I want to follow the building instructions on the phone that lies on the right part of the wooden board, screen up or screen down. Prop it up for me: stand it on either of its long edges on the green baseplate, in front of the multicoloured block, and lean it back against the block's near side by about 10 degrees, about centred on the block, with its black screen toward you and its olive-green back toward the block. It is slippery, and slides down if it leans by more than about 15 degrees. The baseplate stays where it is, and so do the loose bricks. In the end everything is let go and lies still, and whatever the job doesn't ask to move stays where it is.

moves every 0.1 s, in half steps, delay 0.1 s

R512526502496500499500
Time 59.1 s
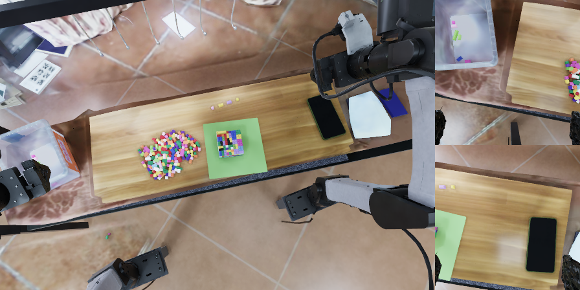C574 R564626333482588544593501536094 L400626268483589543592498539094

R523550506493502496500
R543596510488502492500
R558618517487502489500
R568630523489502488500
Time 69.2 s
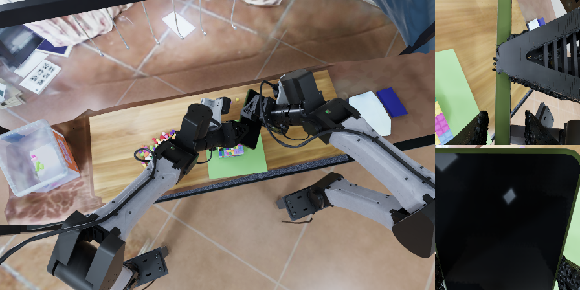C574 R523666319441576527576564487086 L518664310578549539560424474011

L500504500500500500489
L501502498503500499492
L501502498503502499492
L501502498502500501492
R500500500500500500514
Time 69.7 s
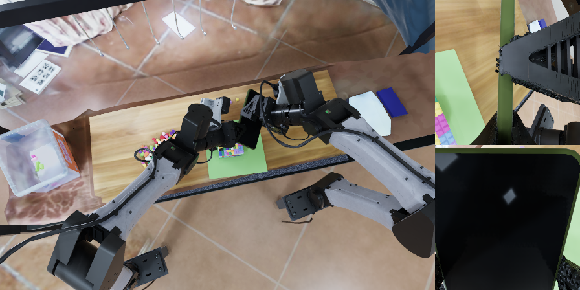C574 R524666319441576527576564487086 L518664310578549539560424475009

R500500500500500500510
R498500499500500500508
hold
L499494502
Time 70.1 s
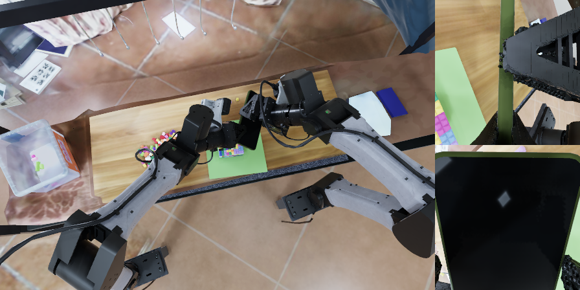C574 R524666319441576527576564487093 L518665310578549539560424475008

L499492502
R508492496 L499492502
R513482494501498498500 L499492502
R534470488505492491500 L499492502
R549458485507486485500 L498494499
R572458486515472473500 L496496488505512504492
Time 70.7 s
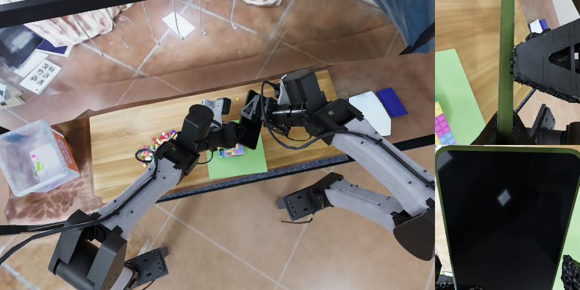C574 R526662318441576528577563491094 L518665310578549539560424475008

R589468487519460462500 L492496474509522509492
R599484480518448453500 L485496449516540520492
R601490475517442449500 L481494424520558530492
R602492473518438447500 L476486406524570535492
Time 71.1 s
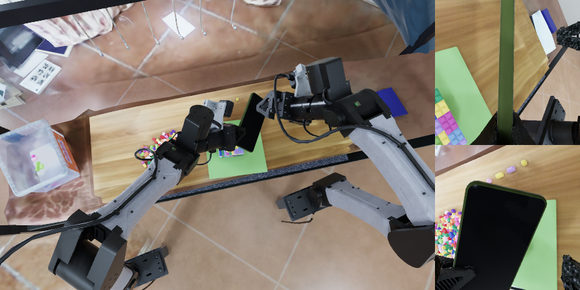C574 R537656320447579530585552510094 L518668307578553534563431464008

R602494471516438444500 L474466401527574534492
R598498471515442448500 L473450403532578532492
R591500473513446449500 L476444401532580530492
R572504473506456458500 L474452394530580531492
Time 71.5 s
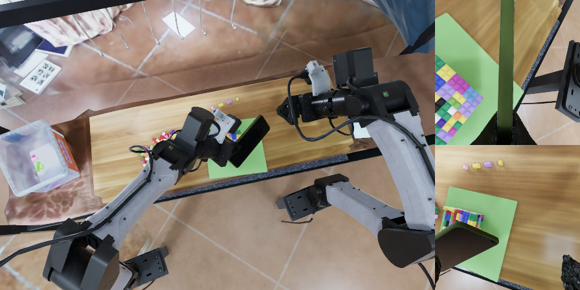C574 R551652320459586530587527541094 L513670295572567516558454433008

R554504476501466466500 L472462387525580533492
R537506478497478478500 L471470383522580537492
R527508482492486485500 L468474388523578539492
R520508484491492489500 L464486412518564533492
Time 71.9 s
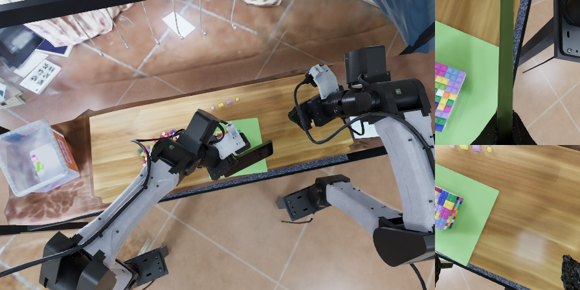C574 R556651318464588529583516553094 L512669282562578501533474409008

R518506485491496491500 L462500430514550528492
R515506486490500492500 L465520461505530516492
R515506486490502492500 L470536484499518510492
R514506490492502493500 L473550491494508506492
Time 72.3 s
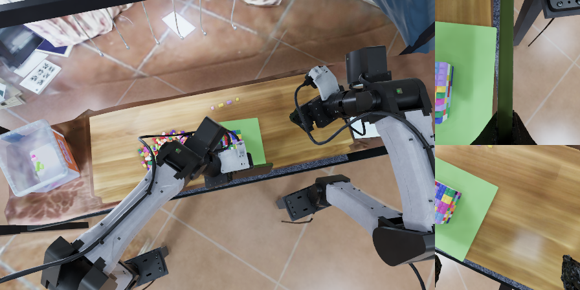C574 R557652317465589528582515555094 L509671278554584497515486402008

R509504491493500496500 L480560497490504505492
R506502496 L480556502488500504492
L483546501488500504492
L485528493489500503492
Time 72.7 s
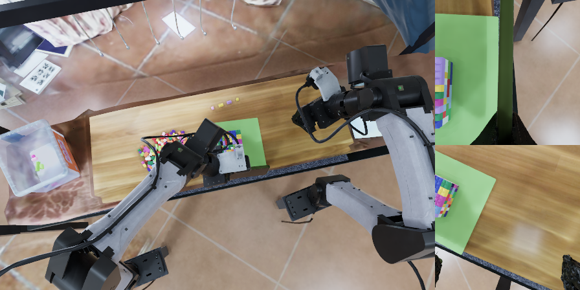C574 R558652317467591525583515554094 L508678279553585497513488402008

L487516487487498502492
L487514483484498503492
L484514480484498503492
L484516478484498505492
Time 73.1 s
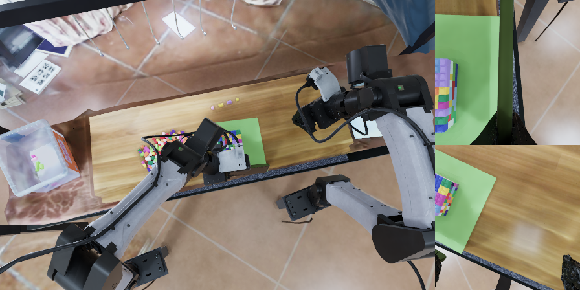C574 R558652316467591525583515554094 L508679280553585498513490401008

L484516478484498505492
L486514479484498505492
L488512479484498503492
L492506480487500502492
L497502484489500501492
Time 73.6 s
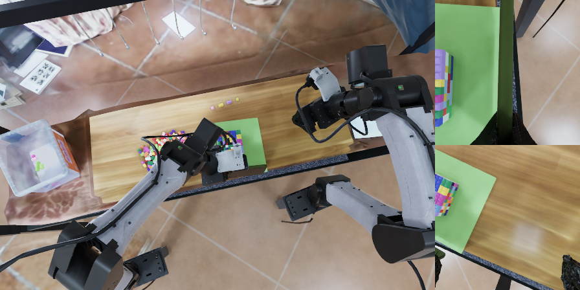C574 R558652316467591525583515554094 L506681279551586495514486402008

L500498487492500497492
L503498492
L503496497
hold
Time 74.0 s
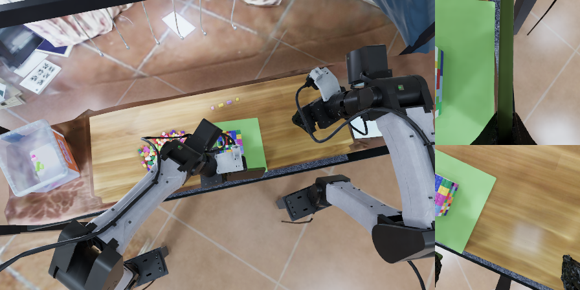C574 R558652316467591525583515554094 L506681278552585492513483402008

hold
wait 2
L497500514
L495502528
L490504549
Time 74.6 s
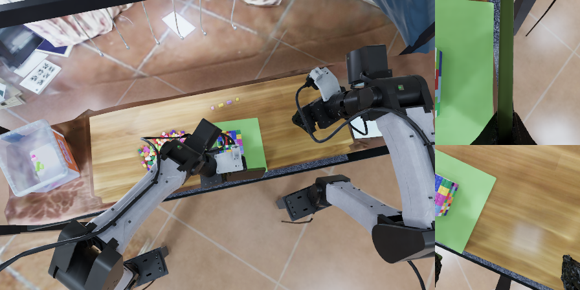C574 R558652316467591525583515554094 L506681278552585491514481403008

L489504570503500499492
L492498582508502496492
L494494580508502494492
L497496560508506496492
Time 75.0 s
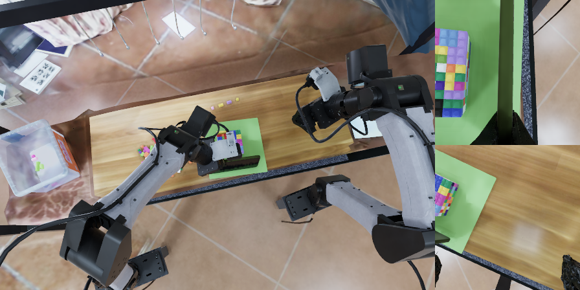C574 R558652316467591525583515554094 L503684290552585493519481404008

L503498543506508496492
L506502527505508497492
L506502521505508497492
L507502517505506497492
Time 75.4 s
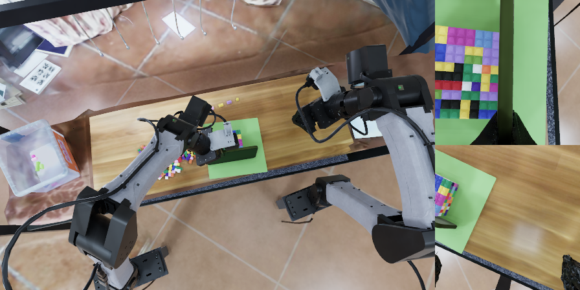C574 R558652316467591525583515554094 L502686294553585493518481404008

L506504513505506497492
L506506513504506499492
L505508510504506499492
L505508510506506500492
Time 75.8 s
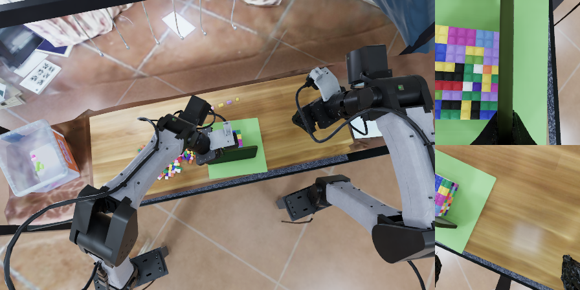C574 R558652316467591525583515554094 L502686295554584492518480404008

L505508510506506500492
L505508510506506500492
L505508510506506500492
L505508510506506500492
L505508510506504500492
L505508510504504501492
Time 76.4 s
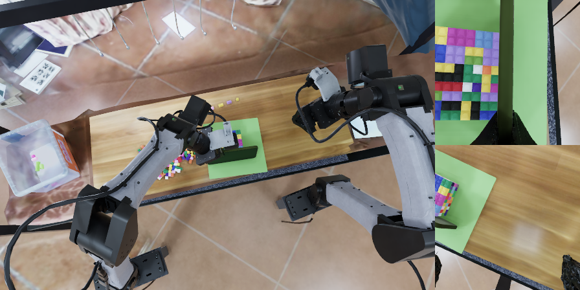C574 R558652316467591525583515554094 L502686295554584492516480403008

L505508510
L503508509
L498508506
L497508503
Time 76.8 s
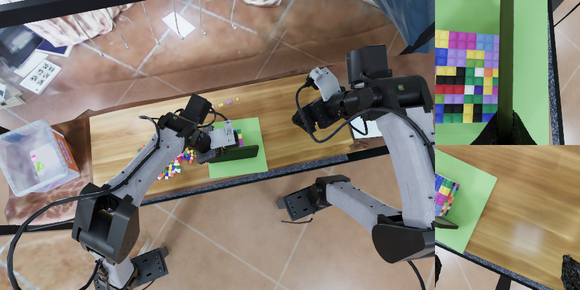C574 R558652316467591525583515554094 L503686295554584492515481403008

L499508504
L499508504
L497508503
L496508505
L496508505
L496508505
L497508503
L497508503
L497508503503500503534
L497508503503500503534
L496504501501498503523
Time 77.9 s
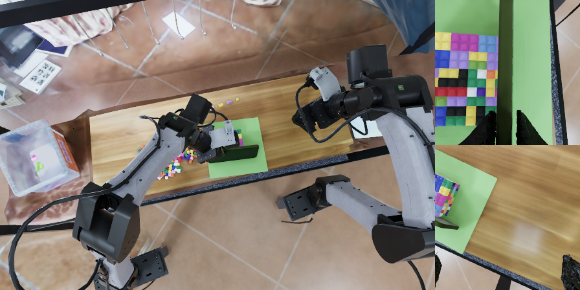C574 R558652317467591525583515554094 L503688297555584493514483402041

L492492491
L491488489
L494488487
L489478488
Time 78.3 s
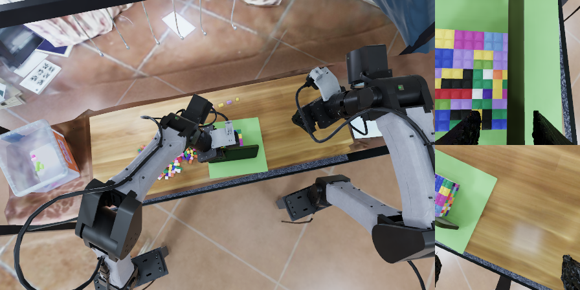C574 R558652317467591525583515554094 L503689297554584494514483402041

L487470489
L476448490
L466428489
L451408488
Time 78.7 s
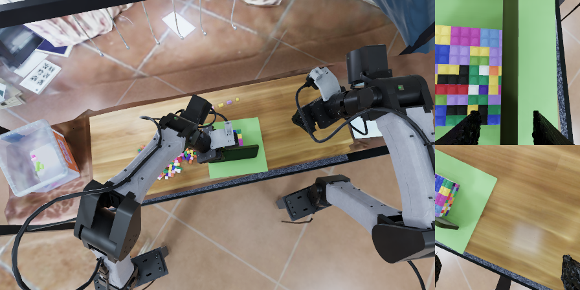C574 R558652317467591525583515554094 L501687296553584493515482403041

L443396487
L435382480
L428376470
L439392467
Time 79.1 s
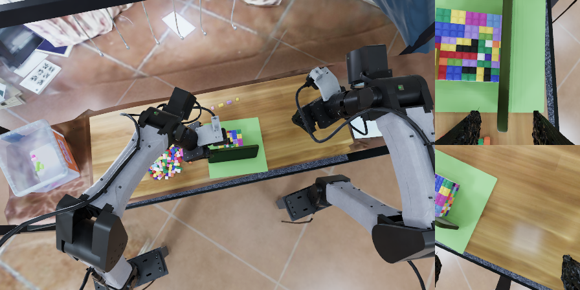C574 R558652317467591525583515554094 L491674295552585495517483403041

L454412466499504497500
L478442472497506497500
L493462477495506496500
L499468485497504495500
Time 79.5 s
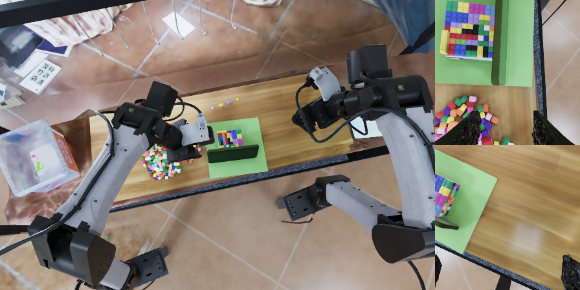C574 R558652317467591525583515554094 L485667292551586494516483403041

L501468492500502494500
L502468494503502492500
L502468494503502492500
L503470497503500492500
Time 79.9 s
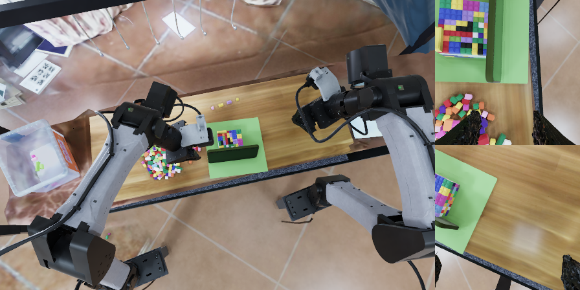C574 R558652317467591525583515554094 L484667292551586493516482403041

L505474497502500494500
L505482497
L503494497
hold
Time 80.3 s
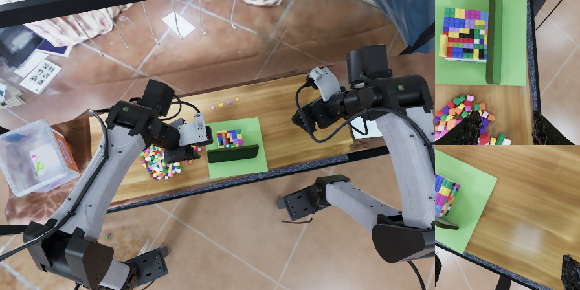C574 R558652317467591525583515554094 L485663292553584494515483403041

hold
hold
hold
hold
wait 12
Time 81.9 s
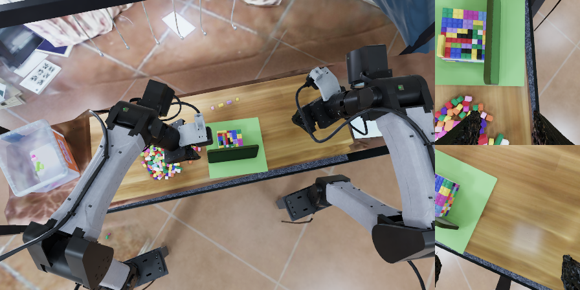C574 R558652317467591525583515554094 L485663291553584493515482403041

hold
hold
hold
hold
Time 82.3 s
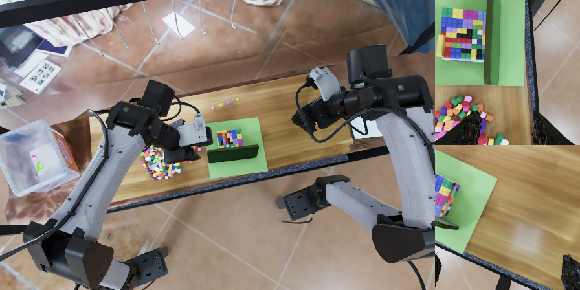C574 R558652317467591525583515554094 L485663291553584493515482403041

done
